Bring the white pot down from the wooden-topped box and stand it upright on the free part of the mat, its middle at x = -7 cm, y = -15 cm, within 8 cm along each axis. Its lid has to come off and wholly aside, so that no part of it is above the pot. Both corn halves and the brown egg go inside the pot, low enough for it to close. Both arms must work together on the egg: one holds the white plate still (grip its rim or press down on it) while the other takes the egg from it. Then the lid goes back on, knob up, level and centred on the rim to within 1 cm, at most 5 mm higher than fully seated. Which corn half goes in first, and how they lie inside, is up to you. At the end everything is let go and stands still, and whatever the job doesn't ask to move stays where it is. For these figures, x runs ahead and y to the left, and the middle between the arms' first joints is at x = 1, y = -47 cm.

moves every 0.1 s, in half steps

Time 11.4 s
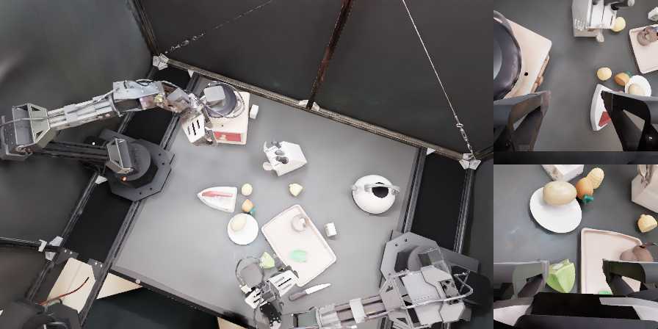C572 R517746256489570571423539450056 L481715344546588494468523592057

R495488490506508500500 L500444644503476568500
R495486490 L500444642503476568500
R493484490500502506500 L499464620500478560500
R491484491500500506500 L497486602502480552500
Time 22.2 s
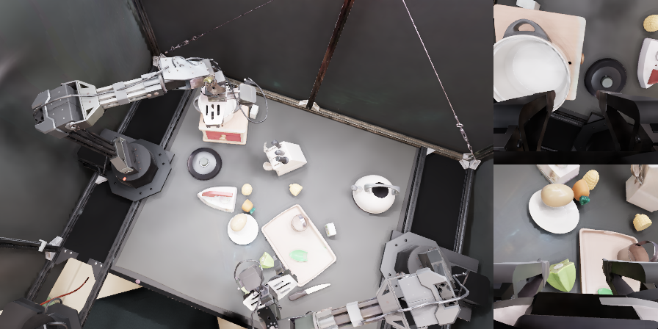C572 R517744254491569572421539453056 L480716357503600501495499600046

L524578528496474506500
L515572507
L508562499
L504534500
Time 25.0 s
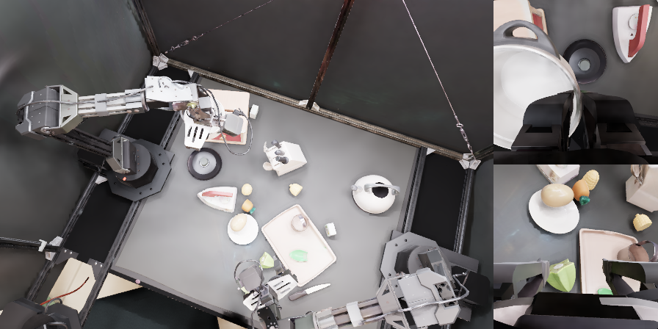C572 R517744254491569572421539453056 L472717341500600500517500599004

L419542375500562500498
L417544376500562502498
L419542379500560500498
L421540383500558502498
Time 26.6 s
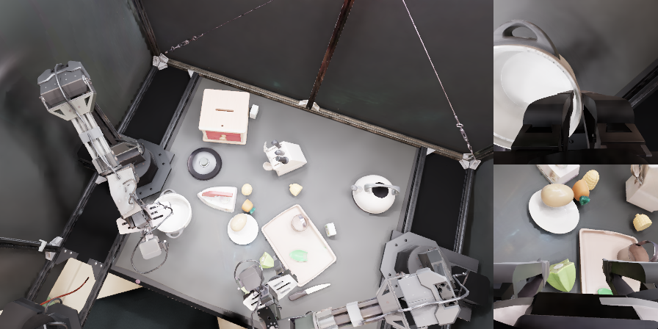C572 R517744254491569572421539453056 L434750284500600498593501537004

L500504502
L500506504
hold
hold
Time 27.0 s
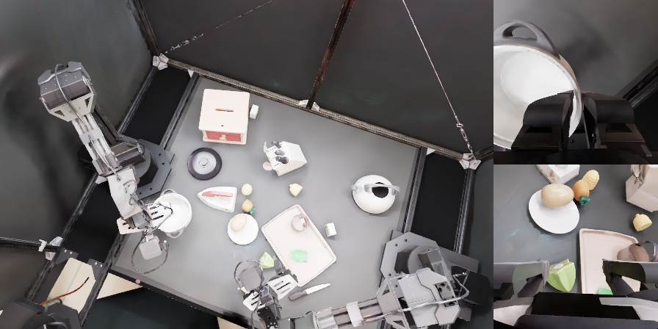C572 R517744254491569572421539453056 L434750284500600499593500537004

hold
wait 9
L502520500
L500542500
L500542498
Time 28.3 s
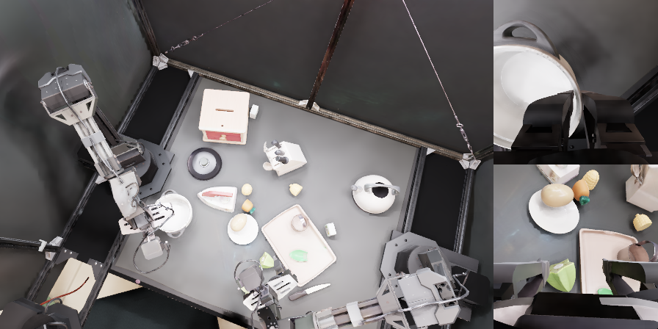C572 R517744254491569572421539453056 L434754285500600500593500537004

L502534498
L502518498
L500508500
hold
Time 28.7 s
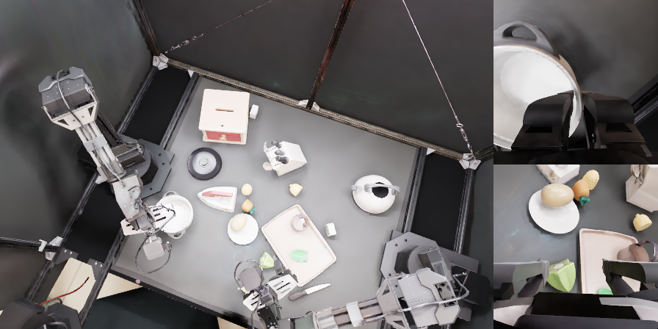C572 R517744254491569572421539453056 L434757285500600499593500537004

hold
hold
L500500500500500500540
L502500500500500500540
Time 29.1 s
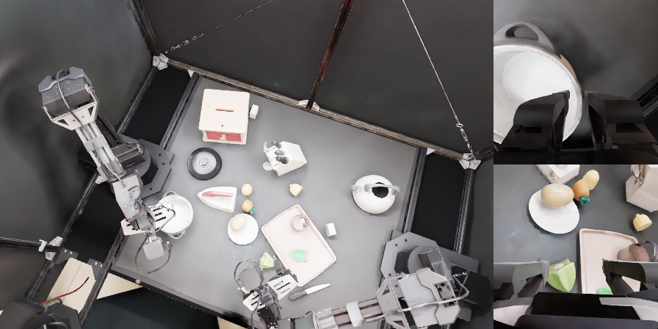C572 R517744254491569572421539453056 L434758285500600499593500537013

L500500500500500500540
L502500498500500500524
L500500500500500500511
hold
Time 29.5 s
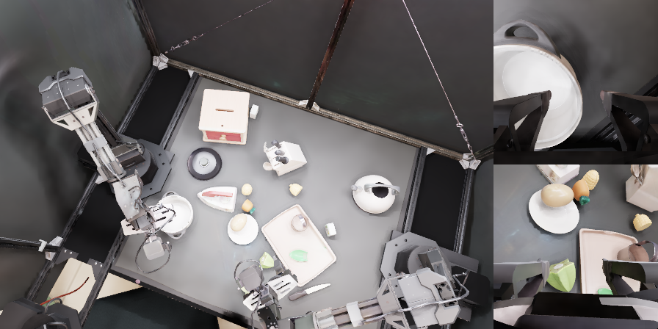C572 R517744254491569572421539453056 L434758285500600500593500537056

hold
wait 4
L500470500
L500444500
L520406501498492500500
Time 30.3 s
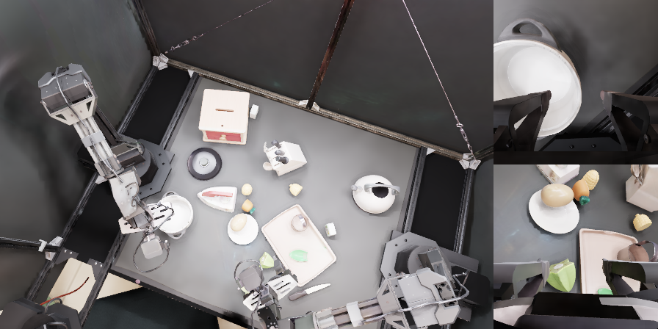C572 R517744254491569572421539453056 L434754285500600500593500537056

L538384503498484498500
L579388516494470494500
L606400524489460491500
L624410529491456491500
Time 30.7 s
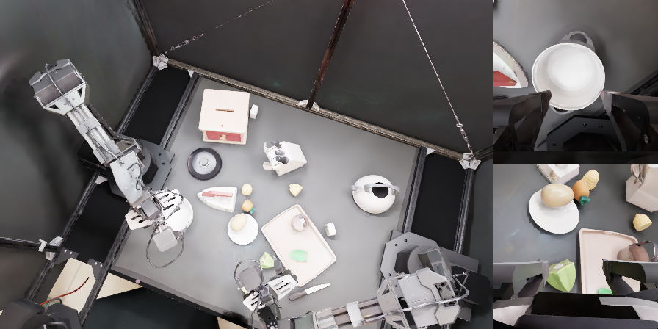C572 R517744254491569572421539453056 L447734288503600496585499552056

L631416531493460490500
L635424530497464492500
L637432532502468496500
L643444534504474500500
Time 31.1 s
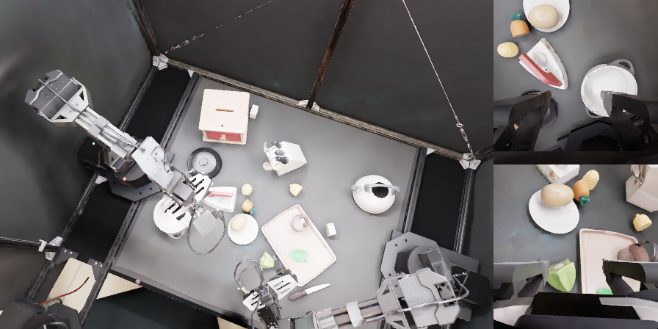C572 R517744254491569572421539453056 L467723292508600496574497568056

L645454536506476502500
L647466538506478502500
L649474537506482502500
L649488537504486504500
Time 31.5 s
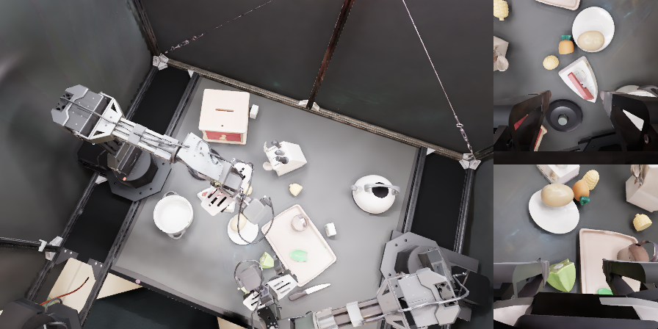C572 R517744254491569572421539453056 L493717298506600501565495576056

L649494539504488504500
L649498539504490500500
L649500539504492496500
L641520538504496498500
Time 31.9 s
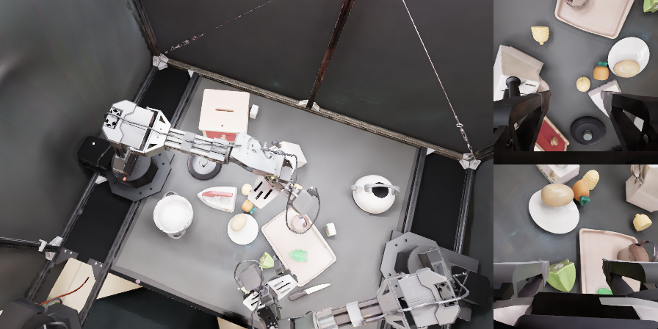C572 R517744254491569572421539453056 L522719305503600505561494579056

L633542537504498502500
L607576532505502512500
L582596526507506518500
L557608518507508520500
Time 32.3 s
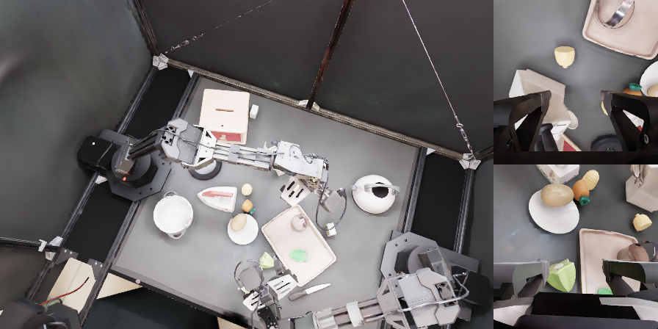C572 R517744254491569572421539453056 L539736310493599509563497577056

L545608517505506518500
L529580512503504510500
L519552511
L513516509
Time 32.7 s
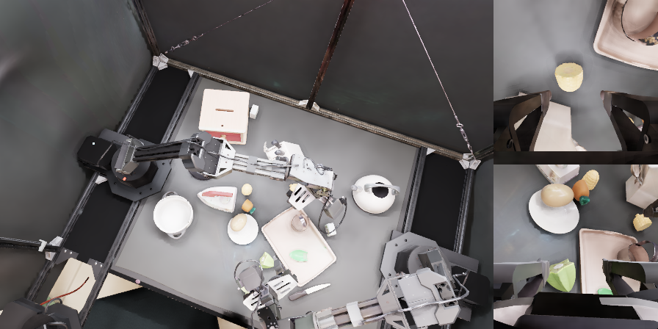C572 R517744254491569572421539453056 L544753311485598511566501575056

L511494507
L504486506
L504486506
L504484506
L504484506
L504484504
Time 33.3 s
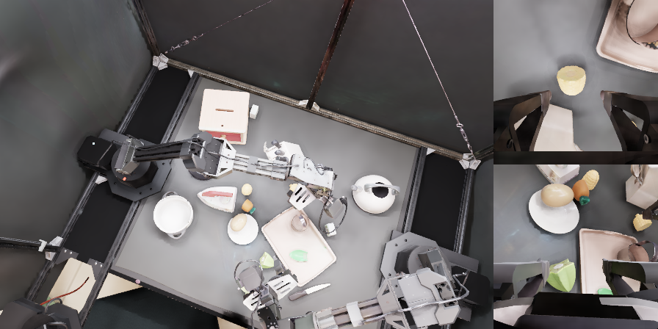C572 R517744254491569572421539453056 L544754311486598511566501575056

L502484504
L502486502
L504484500
L502488500
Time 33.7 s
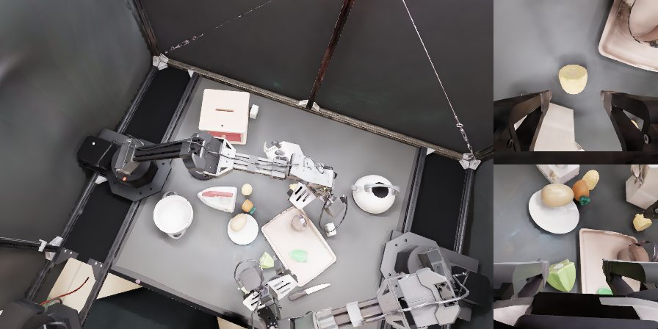C572 R517744254491569572421539453056 L544753312486598511565501576056

L502488500
L502492498
hold
hold
